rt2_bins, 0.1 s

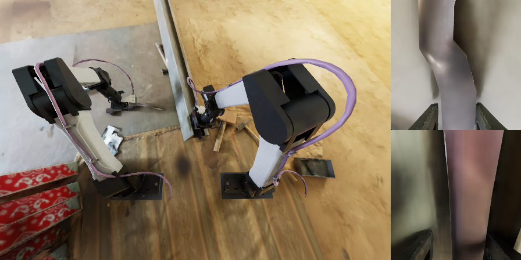R 267 -23 69, -18 46 -87, 20 -85 -49, 42. L 419 406 15, 0 -4 -100, -99 -16 0, 30. Camera 61 -4 655, 31 -2 -95, -1 -100 2

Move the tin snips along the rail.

0 129 125 134 129 128 128 134 128 128 128 128 128 128 133
